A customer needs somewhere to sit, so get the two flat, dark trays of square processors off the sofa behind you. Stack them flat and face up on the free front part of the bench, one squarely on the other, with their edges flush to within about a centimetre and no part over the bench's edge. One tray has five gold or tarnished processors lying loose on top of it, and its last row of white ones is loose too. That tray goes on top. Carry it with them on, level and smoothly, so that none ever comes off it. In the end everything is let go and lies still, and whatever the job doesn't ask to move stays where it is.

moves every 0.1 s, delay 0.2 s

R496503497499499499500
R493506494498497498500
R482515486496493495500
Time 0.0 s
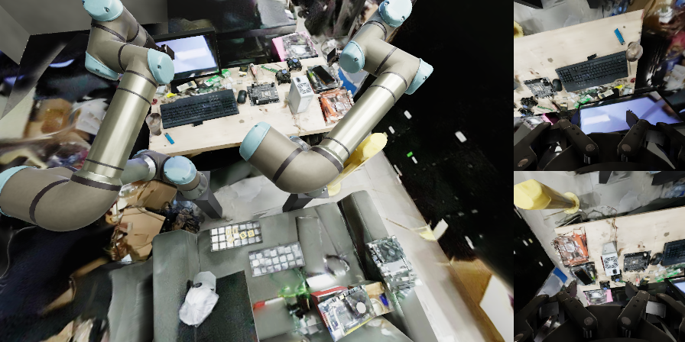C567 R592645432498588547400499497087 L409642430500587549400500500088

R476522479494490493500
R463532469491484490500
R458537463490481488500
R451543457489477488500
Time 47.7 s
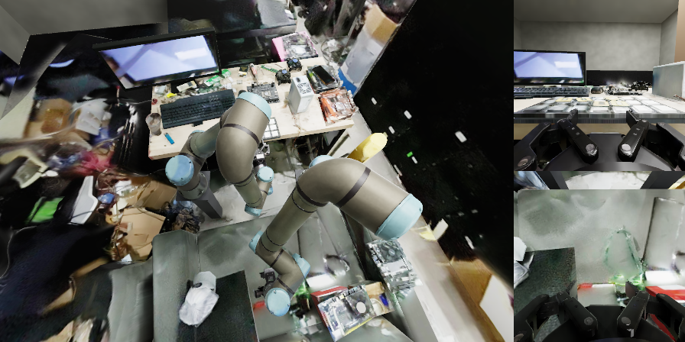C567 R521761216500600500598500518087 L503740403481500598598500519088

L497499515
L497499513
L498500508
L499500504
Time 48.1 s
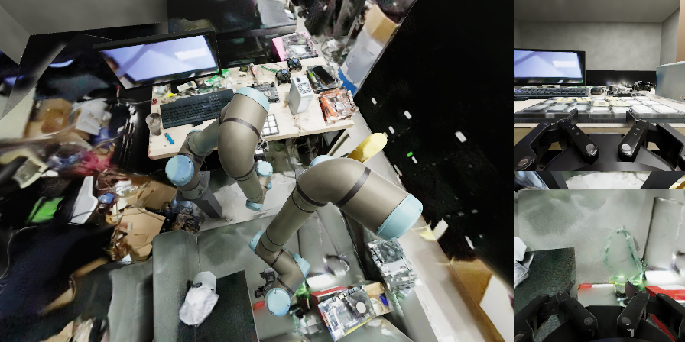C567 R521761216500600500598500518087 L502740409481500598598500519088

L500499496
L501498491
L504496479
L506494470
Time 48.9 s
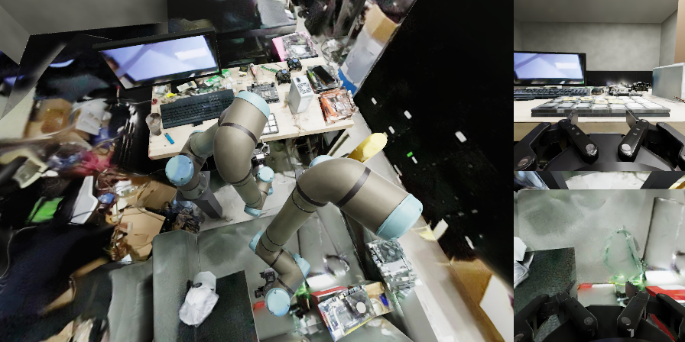C567 R521761216500600500598500518087 L503738400481500598598500519088

L502498492
L502499496
hold
hold
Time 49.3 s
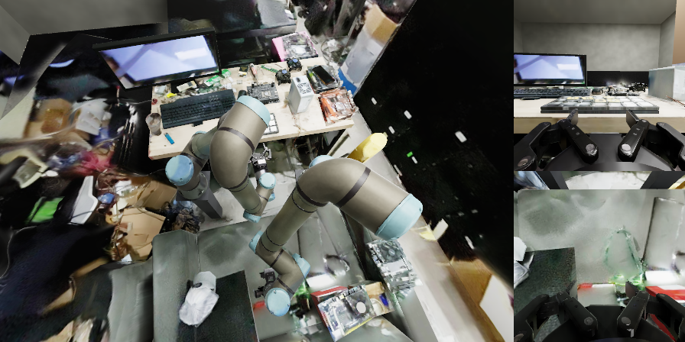C567 R521761216500600500598500518087 L504737394481500598598500519088

hold
hold
hold
hold
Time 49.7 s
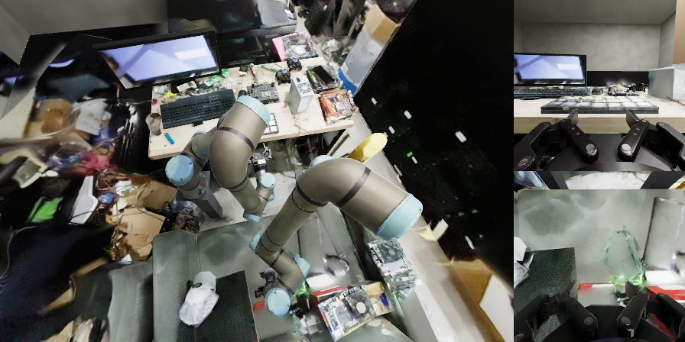C567 R521761216500600500598500518087 L504737393481500598598500519088

hold
hold
hold
hold
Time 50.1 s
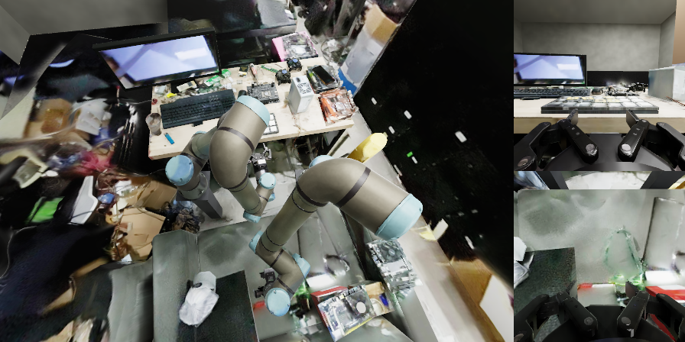C567 R521761216500600500598500518087 L504737393481500598598500519088

hold
hold
hold
hold
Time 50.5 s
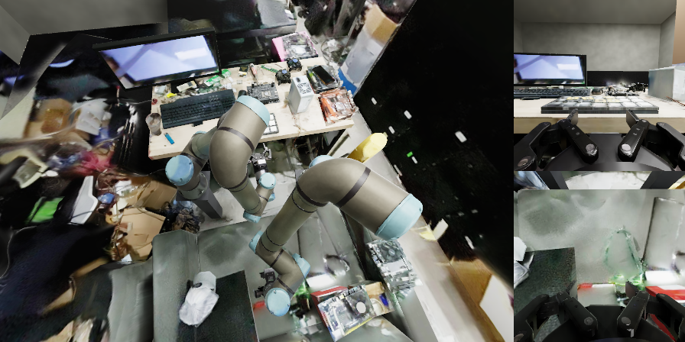C567 R521761216500600500598500518087 L504737393481500598598500519088

done
